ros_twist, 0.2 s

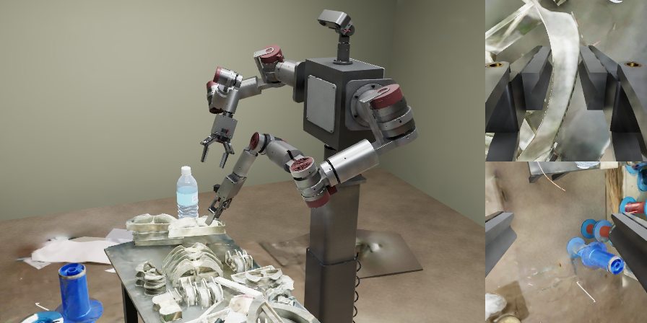R 357 -273 212, 39 20 -90, 92 -5 39, 70. L 452 30 123, 36 -31 -88, -77 -63 -9, 22. Camera 938 1679 966, -32 -88 -34, -94 34 0

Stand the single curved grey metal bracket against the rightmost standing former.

right_twist: {linear: {x: 0.049, y: 0.289, z: -0.057}, angular: {x: -0.17, y: -0.49, z: 1.21}}
right_gripper: {position: 0.065}
left_twist: {linear: {x: -0.054, y: 0.088, z: 0.027}, angular: {x: 0.10, y: 0.19, z: -1.12}}
left_gripper: {position: 0.000}
